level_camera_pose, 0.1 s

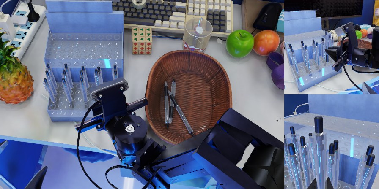R -74 612 410, -44 8 89, 90 -1 44, 9. L -195 539 211, 52 2 85, 85 1 -52, 88. Camera 724, 3 83 55, 100 -4 0
R481653353456508589590499544009 L451635303552502585585501448088

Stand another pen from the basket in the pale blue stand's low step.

R482658353456507590590500544000
